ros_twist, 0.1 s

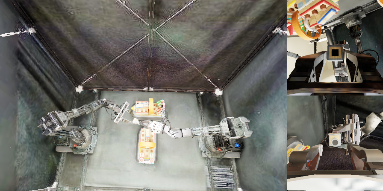R 67 35 253, 39 85 -35, -2 39 92, 52. L 92 91 234, -39 -85 -35, 84 -49 25, 31. Camera -219 19 1228, 44 2 -90, 3 -100 0

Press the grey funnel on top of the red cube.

right_twist: {linear: {x: 0.012, y: 0.024, z: -0.009}, angular: {x: 0.00, y: 0.00, z: 0.00}}
right_gripper: {position: 0.053}
left_twist: {linear: {x: 0.000, y: 0.000, z: 0.000}, angular: {x: 0.00, y: 0.00, z: 0.00}}
left_gripper: {position: 0.000}
